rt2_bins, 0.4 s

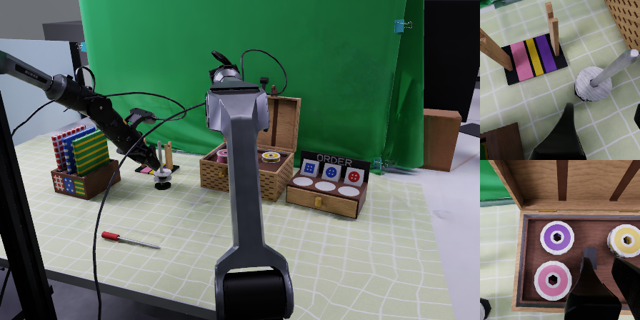R 541 -104 138, 54 -3 -84, -7 -100 0, 27. L 421 131 89, 53 -20 -82, -37 -93 -1, 65. Camera -370 -413 490, 87 31 -39, 34 -94 0

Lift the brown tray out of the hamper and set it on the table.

0 130 126 122 128 128 128 186 128 128 128 128 128 128 88
